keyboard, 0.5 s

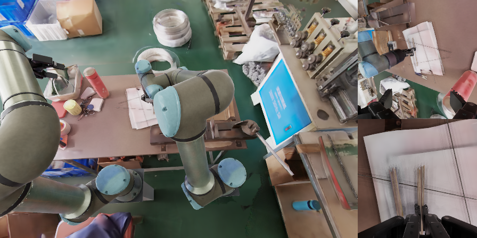R -160 905 582, 3 100 -3, -99 2 -11, 5. L -508 554 518, 64 70 30, -75 66 7, 88. Camera 935, 0 89 46, 100 0 0

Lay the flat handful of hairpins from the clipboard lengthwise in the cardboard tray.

R> d33 r61 w4 x5
